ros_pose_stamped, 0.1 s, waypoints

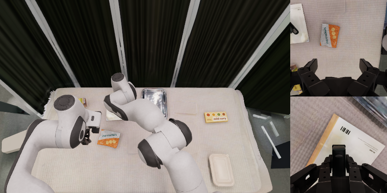R 617 143 52, -1 0 -100, -78 -62 1, 26. L 333 255 310, 1 0 -100, -100 -1 -1, 85. Camera 65 -26 1174, 49 2 -87, 4 -100 0
right_pose: {position: {x: 0.6175, y: 0.1431, z: 0.0524}, orientation: {x: 0.901, y: -0.434, z: -0.003, w: 0.002}}
right_gripper: {position: 0.0263}
left_pose: {position: {x: 0.3326, y: 0.2549, z: 0.3096}, orientation: {x: -0.712, y: 0.702, z: -0.002, w: 0.001}}
left_gripper: {position: 0.0849}

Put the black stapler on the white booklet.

right_pose: {position: {x: 0.6177, y: 0.1430, z: 0.0394}, orientation: {x: 0.900, y: -0.436, z: -0.001, w: 0.000}}
right_gripper: {position: 0.0000}
